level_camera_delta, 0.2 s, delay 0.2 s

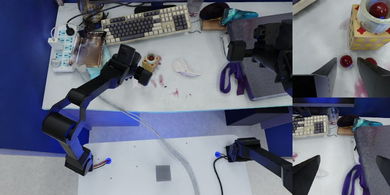R 340 558 373, -6 65 76, 100 2 7, 86. L -44 792 404, 32 79 53, 86 0 -52, 30. Camera 835, 0 95 31, 100 0 0

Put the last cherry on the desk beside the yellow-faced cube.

R500500500500500500500 L500495500500500500500
